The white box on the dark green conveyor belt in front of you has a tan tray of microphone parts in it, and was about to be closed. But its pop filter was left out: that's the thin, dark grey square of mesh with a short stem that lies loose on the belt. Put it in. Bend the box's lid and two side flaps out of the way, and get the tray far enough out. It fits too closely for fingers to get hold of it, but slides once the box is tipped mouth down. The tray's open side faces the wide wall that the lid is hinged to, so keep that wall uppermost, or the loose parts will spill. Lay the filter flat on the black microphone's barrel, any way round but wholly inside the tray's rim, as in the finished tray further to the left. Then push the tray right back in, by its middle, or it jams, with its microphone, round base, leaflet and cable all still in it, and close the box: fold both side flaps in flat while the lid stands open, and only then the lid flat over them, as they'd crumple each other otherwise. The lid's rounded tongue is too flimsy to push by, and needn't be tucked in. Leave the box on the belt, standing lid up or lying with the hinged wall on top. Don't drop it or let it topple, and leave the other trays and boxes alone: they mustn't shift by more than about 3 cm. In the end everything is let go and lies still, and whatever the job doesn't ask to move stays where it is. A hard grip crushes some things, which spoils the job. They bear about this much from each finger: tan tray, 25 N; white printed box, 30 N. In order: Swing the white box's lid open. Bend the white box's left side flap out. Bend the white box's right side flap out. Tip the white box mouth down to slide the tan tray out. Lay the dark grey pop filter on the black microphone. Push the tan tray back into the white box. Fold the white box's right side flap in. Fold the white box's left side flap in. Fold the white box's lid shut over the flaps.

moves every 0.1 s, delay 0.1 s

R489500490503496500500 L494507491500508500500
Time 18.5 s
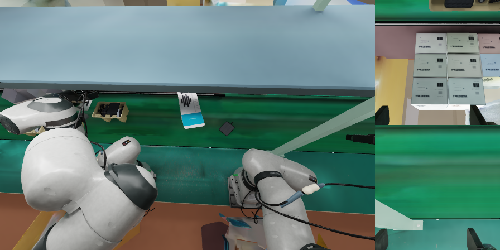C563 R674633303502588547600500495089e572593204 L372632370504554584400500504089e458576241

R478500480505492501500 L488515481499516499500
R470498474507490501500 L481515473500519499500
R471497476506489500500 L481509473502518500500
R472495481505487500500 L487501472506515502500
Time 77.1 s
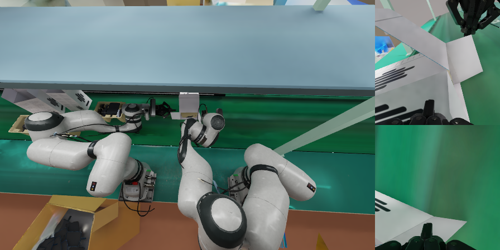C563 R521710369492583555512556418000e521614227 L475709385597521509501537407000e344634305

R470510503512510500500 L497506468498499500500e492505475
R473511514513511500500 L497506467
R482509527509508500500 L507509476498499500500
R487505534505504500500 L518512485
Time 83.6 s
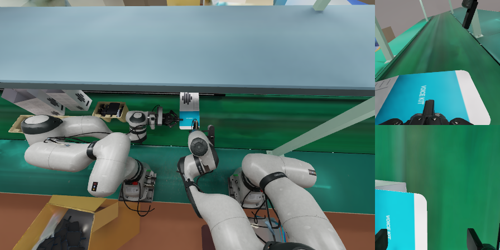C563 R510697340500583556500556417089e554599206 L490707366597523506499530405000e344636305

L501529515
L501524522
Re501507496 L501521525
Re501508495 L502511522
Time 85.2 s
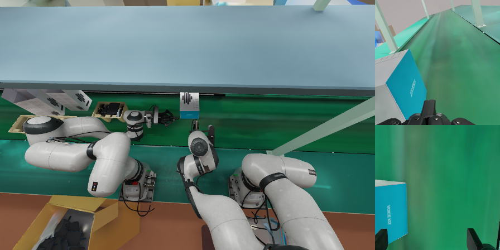C563 R510698340500583555500555417089e554601205 L478711372597523506499531405012e343634301

L488491495499500499540
L489492496500501499540
L485490496500501500540
L489492496500500500540
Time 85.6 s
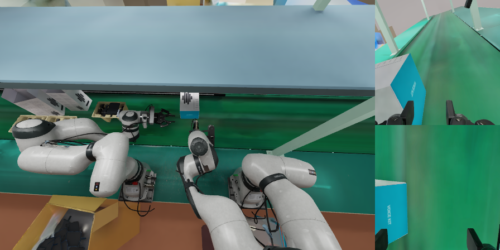C563 R510697340500583556500556417089e554602204 L472708370597523506499531405050e341630295

L494494496500500500540
L496495498500500500530
L492495499500500500521
Re501506496 L492494497500500500512
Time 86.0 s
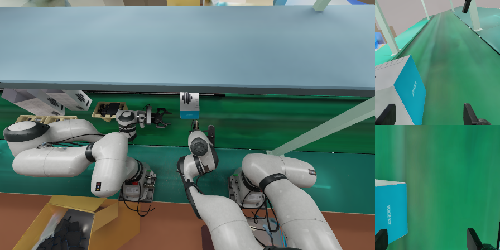C563 R510697340500583556500556417089e554603204 L470706369597523506499531405087e341627291

Re501507496 L494494497
L495494498
L494495498
L495496499
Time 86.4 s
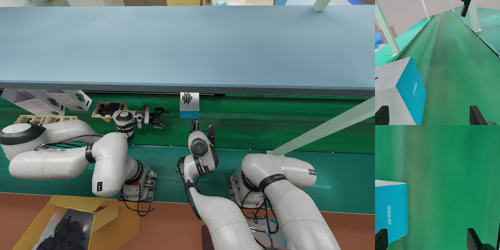C563 R510697340500583556500556417089e555604203 L467705368597523507499531405089e341625288

L498498499
hold
hold
hold
hold
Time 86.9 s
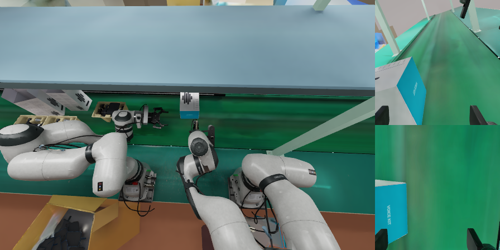C563 R510697340500583556500556417089e554604203 L466704368597523507499531405089e341624287

hold
hold
hold
hold
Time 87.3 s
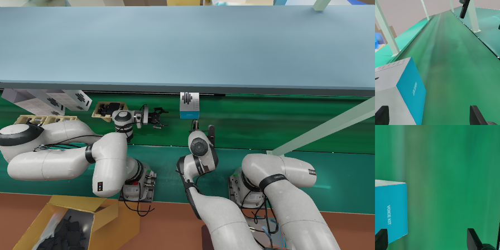C563 R510697340500583556500556417089e554604203 L467704368597523506499531405089e341624287

hold
hold
hold
hold
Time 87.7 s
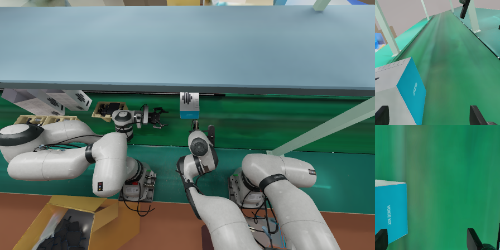C563 R510697340500583556500556417089e554604203 L467704368597523506499531405089e341624287

hold
hold
hold
hold
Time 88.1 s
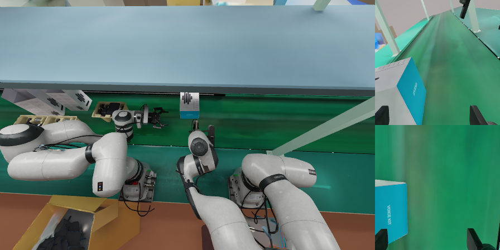C563 R510697340500583556500556417089e554604203 L467704368597523506499531405089e341624287

done
